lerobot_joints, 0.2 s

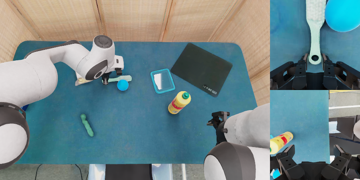R joints -1 -42 -1 -154 1 112 44, 325 -256 305, -1 2 -100, -100 1 1, 85. L joints 22 44 -34 -103 41 131 0, 628 179 27, -3 12 -99, -98 -20 1, 28. Camera 263 0 860, 35 1 -94, 8 -100 2
{"right_j1.pos": -0.8, "right_j2.pos": -41.6, "right_j3.pos": -0.7, "right_j4.pos": -153.8, "right_j5.pos": 0.5, "right_j6.pos": 111.8, "right_j7.pos": 44.1, "right_grip.pos": 100, "left_j1.pos": 22.4, "left_j2.pos": 43.8, "left_j3.pos": -33.8, "left_j4.pos": -102.8, "left_j5.pos": 41.0, "left_j6.pos": 130.9, "left_j7.pos": -0.5, "left_grip.pos": 33}

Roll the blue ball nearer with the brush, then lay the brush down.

{"right_j1.pos": -0.8, "right_j2.pos": -41.6, "right_j3.pos": -0.7, "right_j4.pos": -153.8, "right_j5.pos": 0.5, "right_j6.pos": 111.8, "right_j7.pos": 44.1, "right_grip.pos": 100, "left_j1.pos": 21.9, "left_j2.pos": 43.7, "left_j3.pos": -33.6, "left_j4.pos": -102.6, "left_j5.pos": 40.8, "left_j6.pos": 130.7, "left_j7.pos": -0.3, "left_grip.pos": 0}
